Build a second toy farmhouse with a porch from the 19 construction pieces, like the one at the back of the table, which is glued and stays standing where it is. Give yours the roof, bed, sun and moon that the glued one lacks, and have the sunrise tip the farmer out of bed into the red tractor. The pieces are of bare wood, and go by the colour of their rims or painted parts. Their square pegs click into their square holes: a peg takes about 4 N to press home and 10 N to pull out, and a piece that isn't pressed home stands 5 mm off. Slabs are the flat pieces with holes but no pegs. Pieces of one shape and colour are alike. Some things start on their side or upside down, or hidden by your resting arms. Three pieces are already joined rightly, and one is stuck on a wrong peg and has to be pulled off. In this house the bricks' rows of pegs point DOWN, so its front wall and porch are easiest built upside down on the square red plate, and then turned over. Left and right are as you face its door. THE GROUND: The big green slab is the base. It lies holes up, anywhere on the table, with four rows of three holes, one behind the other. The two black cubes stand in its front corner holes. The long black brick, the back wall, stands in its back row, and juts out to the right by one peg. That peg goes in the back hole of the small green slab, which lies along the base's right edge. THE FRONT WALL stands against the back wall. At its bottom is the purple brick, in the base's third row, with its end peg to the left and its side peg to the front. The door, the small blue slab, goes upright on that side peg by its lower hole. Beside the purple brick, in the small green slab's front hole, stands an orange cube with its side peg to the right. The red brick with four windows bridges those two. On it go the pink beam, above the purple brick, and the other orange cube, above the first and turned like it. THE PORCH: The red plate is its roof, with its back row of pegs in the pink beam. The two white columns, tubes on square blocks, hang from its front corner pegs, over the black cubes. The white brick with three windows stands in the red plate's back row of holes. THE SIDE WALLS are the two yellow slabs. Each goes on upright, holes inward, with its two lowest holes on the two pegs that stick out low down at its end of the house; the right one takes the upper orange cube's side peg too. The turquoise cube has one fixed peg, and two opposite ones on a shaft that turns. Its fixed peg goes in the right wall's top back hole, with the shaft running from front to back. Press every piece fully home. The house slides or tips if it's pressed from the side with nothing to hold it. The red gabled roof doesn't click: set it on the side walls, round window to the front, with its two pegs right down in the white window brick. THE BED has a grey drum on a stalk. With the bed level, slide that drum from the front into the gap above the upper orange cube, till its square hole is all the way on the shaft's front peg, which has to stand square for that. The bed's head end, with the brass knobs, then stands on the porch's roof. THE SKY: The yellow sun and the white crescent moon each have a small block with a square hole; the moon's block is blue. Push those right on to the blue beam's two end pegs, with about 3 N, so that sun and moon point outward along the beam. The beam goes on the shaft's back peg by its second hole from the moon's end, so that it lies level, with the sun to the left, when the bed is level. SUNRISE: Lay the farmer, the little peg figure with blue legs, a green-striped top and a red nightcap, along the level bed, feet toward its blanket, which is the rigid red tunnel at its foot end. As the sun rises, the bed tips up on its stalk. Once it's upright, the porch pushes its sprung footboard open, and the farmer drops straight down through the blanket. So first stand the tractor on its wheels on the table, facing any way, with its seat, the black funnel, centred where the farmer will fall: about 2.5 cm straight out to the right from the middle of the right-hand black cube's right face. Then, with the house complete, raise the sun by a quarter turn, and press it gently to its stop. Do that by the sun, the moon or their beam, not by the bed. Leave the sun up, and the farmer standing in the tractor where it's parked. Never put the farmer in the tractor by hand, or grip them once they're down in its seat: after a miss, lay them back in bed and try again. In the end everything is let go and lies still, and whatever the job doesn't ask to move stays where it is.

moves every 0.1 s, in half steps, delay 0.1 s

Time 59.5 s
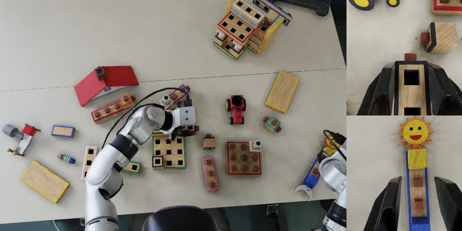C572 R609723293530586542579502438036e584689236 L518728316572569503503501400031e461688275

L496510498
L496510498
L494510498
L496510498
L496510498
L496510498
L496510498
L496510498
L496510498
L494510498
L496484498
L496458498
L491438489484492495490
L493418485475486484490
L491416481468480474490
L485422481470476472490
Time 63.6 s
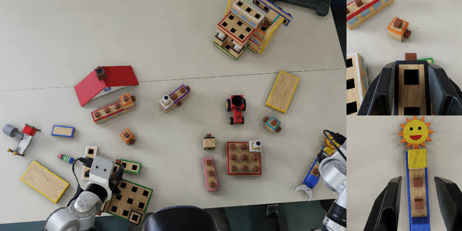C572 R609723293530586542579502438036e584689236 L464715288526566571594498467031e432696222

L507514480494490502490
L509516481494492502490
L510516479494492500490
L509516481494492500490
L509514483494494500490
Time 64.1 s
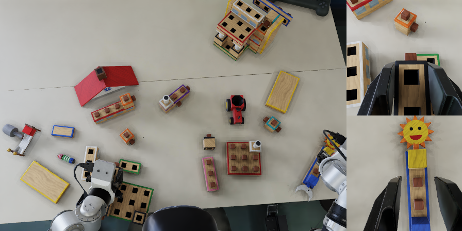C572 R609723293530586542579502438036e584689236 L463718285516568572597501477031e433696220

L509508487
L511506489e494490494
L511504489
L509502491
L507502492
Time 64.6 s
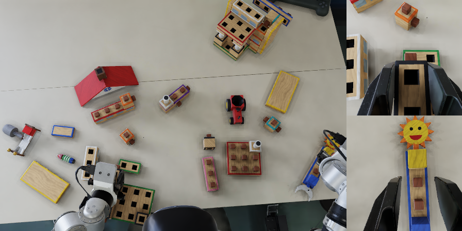C572 R609723293530586542579502438036e584689236 L464719285515569571598500480031e433696219

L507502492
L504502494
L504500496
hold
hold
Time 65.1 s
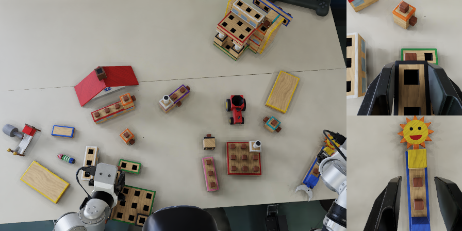C572 R609723293530586542579502438036e584689236 L465719284515569571598500478031e433696219

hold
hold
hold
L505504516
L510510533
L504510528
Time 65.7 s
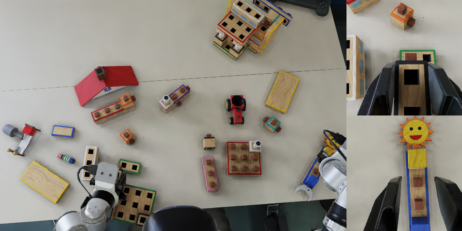C572 R609723293530586542579502438036e584689236 L466719286517568571597500477031e433696221

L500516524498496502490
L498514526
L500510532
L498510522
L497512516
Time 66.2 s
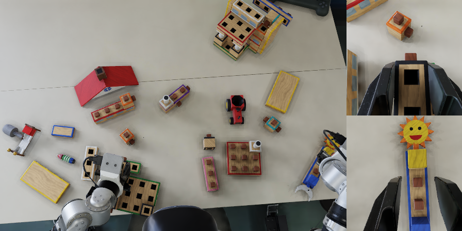C572 R609723293530586542579502438036e584689236 L468721291517569571597500477031e433699228

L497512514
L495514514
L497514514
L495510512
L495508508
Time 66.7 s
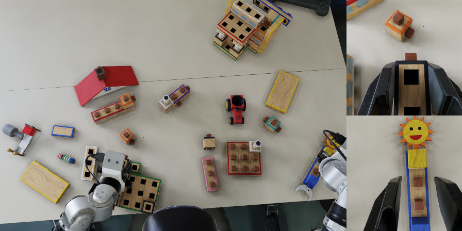C572 R609723293530586542579502438036e584689236 L468724293516569570597500478031e435700229

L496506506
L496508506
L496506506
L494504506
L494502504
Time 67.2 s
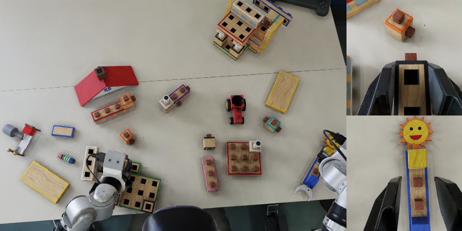C572 R609723293530586542579502438036e584689236 L468725293516569570597500477031e435701228

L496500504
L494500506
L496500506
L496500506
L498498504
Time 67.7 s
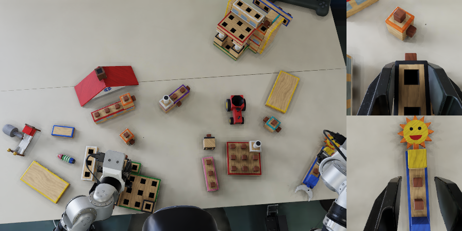C572 R609723293530586542579502438036e584689236 L468725293515569571598500478031e435701228

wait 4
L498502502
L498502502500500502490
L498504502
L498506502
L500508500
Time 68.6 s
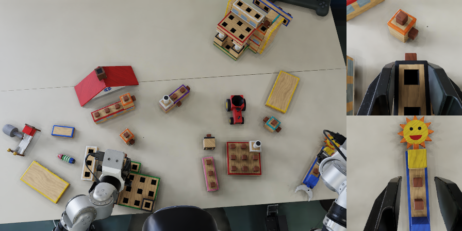C572 R609723293530586542579502438036e584689236 L467725294515569571598501479031e435701229

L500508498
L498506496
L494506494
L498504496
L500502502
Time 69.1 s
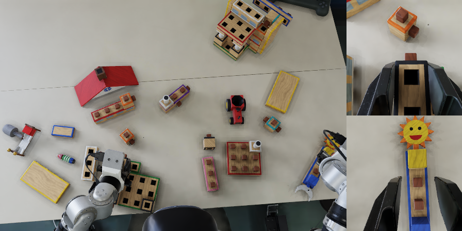C572 R609723293530586542579502438036e584689236 L467726293515569571598501478031e436701228

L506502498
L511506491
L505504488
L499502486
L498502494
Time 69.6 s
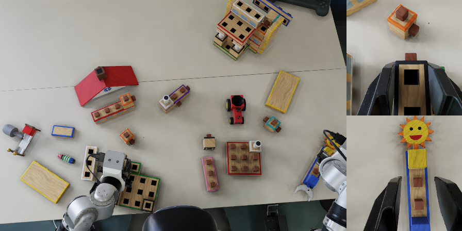C572 R609723293530586542579502438036e584689236 L467727293515569570598501479031e436702228

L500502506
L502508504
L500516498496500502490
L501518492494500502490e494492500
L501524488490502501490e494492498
